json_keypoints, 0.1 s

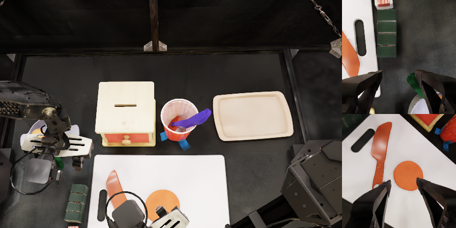R -104 2 88, 59 16 -79, 59 -76 28, 45. L 16 210 83, -34 4 -94, 10 100 0, 49. Camera -219 -29 866, 44 -2 -90, -2 -100 2
{"right": {"points": [-174.7, -17.7, 183.2, -123.4, 26.6, 78.9, -85.2, -22.6, 97.0]}, "left": {"points": [56.5, 205.9, 195.6, 19.2, 244.7, 82.9, 12.3, 176.0, 82.6]}}

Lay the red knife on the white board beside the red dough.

{"right": {"points": [-100.9, -23.7, 211.6, -65.5, -7.7, 93.4, -20.5, -47.7, 119.7]}, "left": {"points": [56.5, 205.9, 195.5, 19.2, 245.4, 82.9, 12.3, 175.5, 82.5]}}
